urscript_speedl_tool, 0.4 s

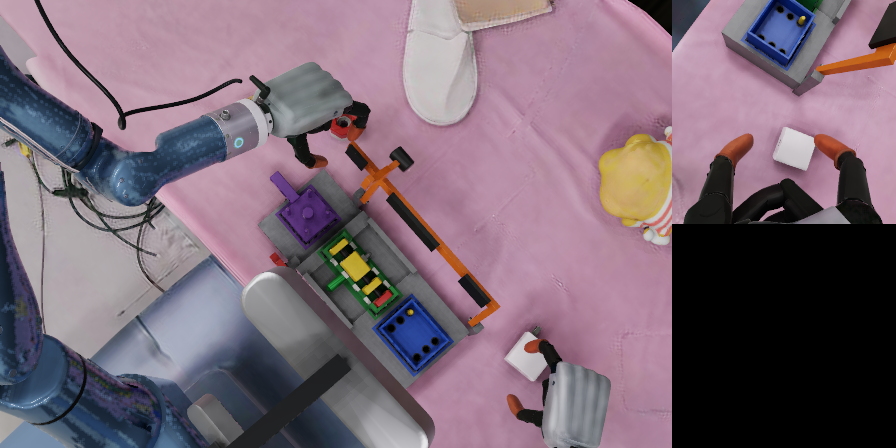R 250 1276 -9, -30 91 29, 31 -20 93, 60, tips 29 91 127, 23 142 141, 4 69 73, -14 77 68, -33 79 67. L 1 1164 276, 31 88 -37, 75 1 66, 38, tips -17 91 122, -3 124 150, 7 71 81, 25 77 72, 45 80 77. Camera 1374, 0 99 15, 100 0 0

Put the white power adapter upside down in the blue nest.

speedl(in_tool([-0.068, 0.019, 0.035, 0.03, 0.10, 0.43]), a=5) # right
rq_move(89) # right
set_thumb([0.000, 0.000, 0.000]) # right
set_index([0.000, 0.000, 0.000]) # right
set_middle([0.000, 0.000, 0.000]) # right
set_ring([0.000, 0.000, 0.000]) # right
set_little([0.000, 0.000, 0.000]) # right
speedl(in_tool([0.001, 0.000, -0.001, 0.01, 0.00, 0.01]), a=5) # left
rq_move(139) # left
set_thumb([0.000, 0.000, 0.000]) # left
set_index([0.000, 0.000, 0.000]) # left
set_middle([0.000, 0.000, 0.000]) # left
set_ring([0.000, 0.000, 0.000]) # left
set_little([0.000, 0.000, 0.000]) # left
